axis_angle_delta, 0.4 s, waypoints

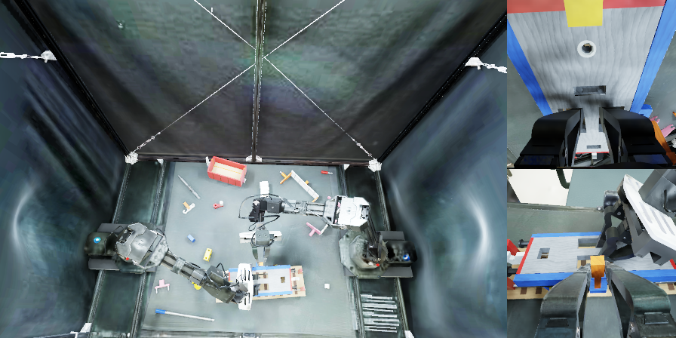R -65 -35 155, -86 -6 -50, -8 100 2, 13. L -126 -27 82, 26 -42 -87, 96 4 27, 15. Camera -229 15 1235, 45 -1 -89, 2 -100 2

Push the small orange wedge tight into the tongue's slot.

right position: -1.1 -0.1 -0.6; rotation: 0.54 0.84 -0.03 0.7; gripper: 0.0
left position: -0.1 -0.8 0.9; rotation: -0.97 0.24 -0.07 2.2; gripper: 0.0
